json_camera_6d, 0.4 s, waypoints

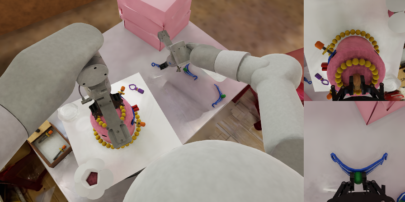R 69 -177 1044, -18 2 98, 91 -39 17, 16. L -124 32 604, 0 42 91, -88 44 -21, 14. Camera 897, 0 -42 -91
{"right": {"position": [0.069, -0.177, 1.044], "rotation": [-0.385, -0.921, -0.051, 0.906, -0.388, 0.170], "gripper": 0.016}, "left": {"position": [-0.124, 0.032, 0.604], "rotation": [0.482, 0.794, -0.371, -0.876, 0.436, -0.206], "gripper": 0.014}}

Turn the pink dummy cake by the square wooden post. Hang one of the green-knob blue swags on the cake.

{"right": {"position": [0.069, -0.187, 1.023], "rotation": [-0.387, -0.921, -0.050, 0.906, -0.390, 0.168], "gripper": 0.003}, "left": {"position": [-0.124, 0.030, 0.599], "rotation": [0.481, 0.795, -0.370, -0.877, 0.435, -0.206], "gripper": 0.000}}
